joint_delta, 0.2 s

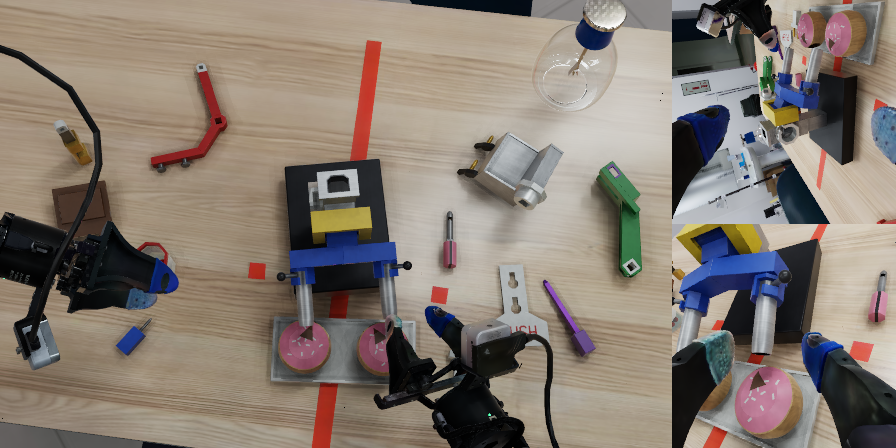R joints -20 28 -25 83 36 15 17, 241 -83 88, 80 52 -30, 38 -83 -41, 42. L joints -21 -55 38 64 53 26 -86, 219 165 164, -7 -91 -41, 2 41 -91, 91. Camera 60 -25 895, 32 4 -95, 12 -99 0

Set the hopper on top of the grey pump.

R524551501516463513484501 L500500500500500500500499
